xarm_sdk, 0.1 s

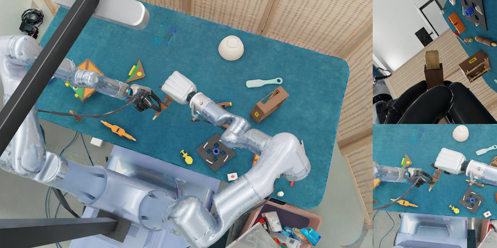R 377 -10 252, -15 29 -95, 28 93 24, 29, tips -21 90 118, -41 113 145, -39 76 93, -50 75 74, -64 75 60. L 331 21 195, -8 -99 -12, 58 6 -81, 19, tips 10 96 116, 34 111 147, 30 72 85, 43 79 70, 57 75 56. Camera 7 -193 1224, 28 10 -95, 34 -94 0
right.set_servo_cartesian([376.6, -10.0, 251.6, 165.8, -12.5, 166.4])
right.set_gripper_position(230)
right.move_thumb(-21.2, 89.9, 117.7)
right.move_index(-41.1, 112.7, 145.1)
right.move_middle(-39.0, 75.8, 92.5)
right.move_ring(-50.4, 75.3, 73.7)
right.move_little(-64.1, 74.9, 59.6)
left.set_servo_cartesian([330.9, 20.7, 194.8, -98.6, 35.0, 170.7])
left.set_gripper_position(154)
left.move_thumb(9.7, 96.2, 116.3)
left.move_index(33.7, 110.8, 147.1)
left.move_middle(29.7, 71.6, 85.2)
left.move_ring(42.5, 78.5, 69.7)
left.move_little(56.5, 74.9, 56.3)

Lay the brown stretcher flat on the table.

right.set_servo_cartesian([385.4, -9.1, 239.5, 166.4, -12.6, 166.3])
right.set_gripper_position(265)
right.move_thumb(-21.0, 90.1, 117.2)
right.move_index(-41.0, 112.2, 144.9)
left.set_servo_cartesian([330.7, 20.7, 194.9, -98.6, 34.9, 170.7])
left.set_gripper_position(0)
left.move_thumb(9.7, 96.1, 116.4)
left.move_index(33.6, 110.3, 146.9)
